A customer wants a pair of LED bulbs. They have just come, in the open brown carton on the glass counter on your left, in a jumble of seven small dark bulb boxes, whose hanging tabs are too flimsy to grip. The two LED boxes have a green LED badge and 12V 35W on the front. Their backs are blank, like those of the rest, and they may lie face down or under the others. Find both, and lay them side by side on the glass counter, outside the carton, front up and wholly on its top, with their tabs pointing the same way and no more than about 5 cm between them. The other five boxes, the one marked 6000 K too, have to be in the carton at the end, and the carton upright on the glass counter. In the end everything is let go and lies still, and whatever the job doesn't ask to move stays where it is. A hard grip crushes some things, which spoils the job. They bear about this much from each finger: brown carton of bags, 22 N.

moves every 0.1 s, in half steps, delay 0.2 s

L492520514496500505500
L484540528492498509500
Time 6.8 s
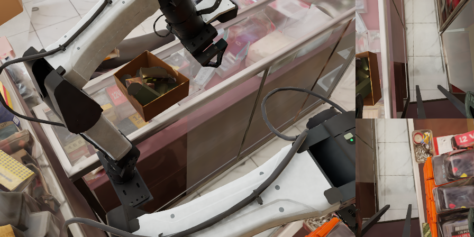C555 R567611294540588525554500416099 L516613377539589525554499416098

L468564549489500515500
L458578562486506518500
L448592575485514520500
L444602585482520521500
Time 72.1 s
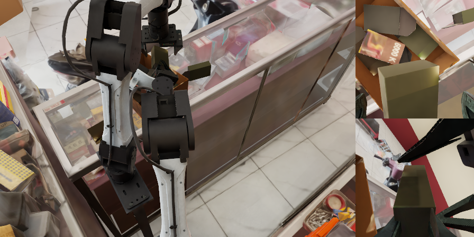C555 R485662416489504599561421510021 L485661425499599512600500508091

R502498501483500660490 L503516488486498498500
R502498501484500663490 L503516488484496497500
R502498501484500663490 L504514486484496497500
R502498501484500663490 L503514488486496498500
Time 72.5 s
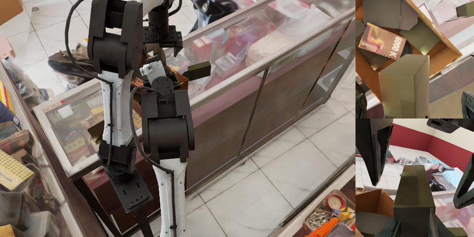C555 R485662416488503599598487512021 L485662424498600507600501508091

R502498501484500661490 L503512488487496499500
R502498501483500660490 L502510486487496499500
R502500501483500660490 L502508490490496498500
R502500501483500660490 L503506493493496497500
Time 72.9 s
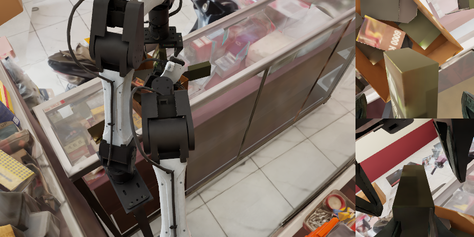C555 R486662416488502599584554509021 L485662423499600503600501508091

R502500501485500640490 L502506494494496498500
R502500501486500616490 L501508494494496499500
R502500501491500575490 L501508494494496499500
R502500501494500543490 L501508494494496499500
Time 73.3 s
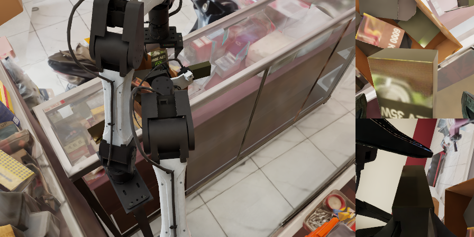C555 R486662416489501599519598501021 L486662422499600502600501508091

R502500501498500521490 L501508494494496499500
R502500501498500510490 L500508496494496498500
L501506498
L501504498
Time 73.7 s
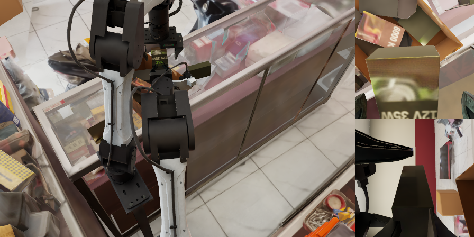C555 R486662416489501599501600500021 L486662422500600501600500509091

hold
hold
hold
hold
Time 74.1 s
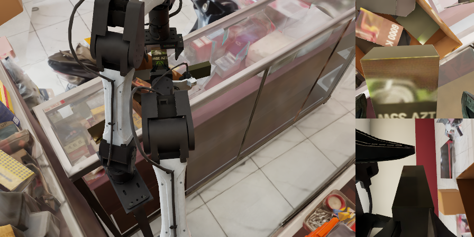C555 R486663416489501599500600499021 L486663421500600499600500510091

hold
R500496500
hold
L488508497502498501474
R500496500 L478516495502498501474
R500496500 L483518493499500502464
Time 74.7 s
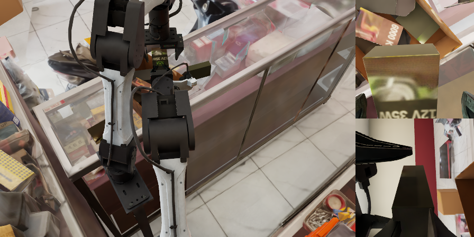C555 R486663416489501599500600499021 L486663421500600499600500510085

R500496500 L490514493497502501476
R502496501503500499524 L496508494499502502489
R498496499503500499524 L498506495
R498498499500500500515 L498506495
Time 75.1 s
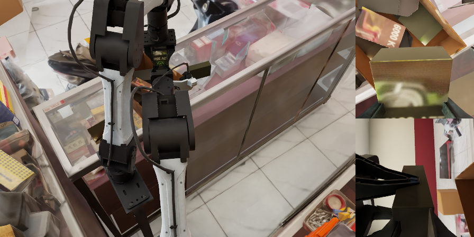C555 R486663417489501599500600499029 L485664421500600499599500511046

L496506494
L495506496499502502507
L496506494
R502498475500500500520 L496506494
R504496451500500500520 L496506494
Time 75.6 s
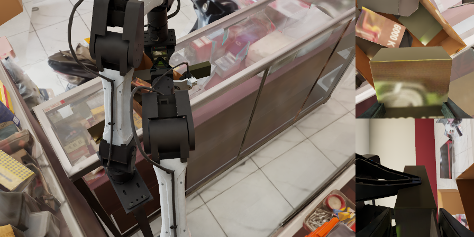C555 R486663417489501599500600499044 L485664421500600499599500511046

R511504404496500500509 L477502492500506500500
R518508373492502499500 L456498490500508500500
R544498358491508500500 L418492488503520499500
R569484358491514500500 L392482492505530498500
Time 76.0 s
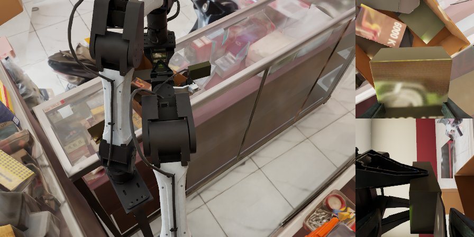C555 R487662404489501599500600499064 L483667420499600496600501509046

R602462376488524502500 L364476491505546498500
R620446395488530503500 L352476488505560498500
R631440409489536504500 L354502484502570496500
R637442411489540504500 L365524485500576496500
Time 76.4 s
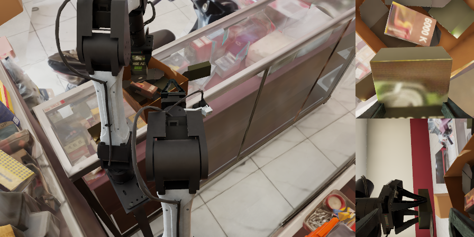C555 R499657386497506600500600494064 L464667418500600495600500499046

R638456409489542504500 L385548485498576495500
R638462408489542504500 L400570480495572496500
R635458415494542504500 L413598475492566494500
R629450423497542501500 L418608473492562494500
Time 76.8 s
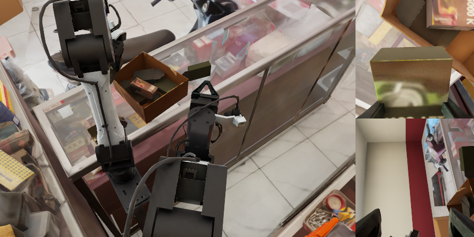C555 R523644372519510598498599490064 L442671417501600496595498469046

R593476442495530502500 L416608477493558495500
R565496461492520503500 L416606479493554495500
R531510483492510503500 L407598492498552499500
R510514498495502502500 L403592503502552501500
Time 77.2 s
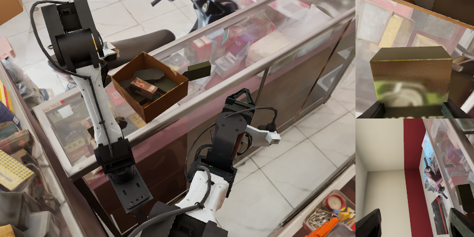C555 R543638360539514591494599487064 L427689415502600494583495445046

R501508503 L412582507502548501500
R501508503 L420572513504544502500
R501508503 L441556516506536502500
R501508503 L459544515506530502500
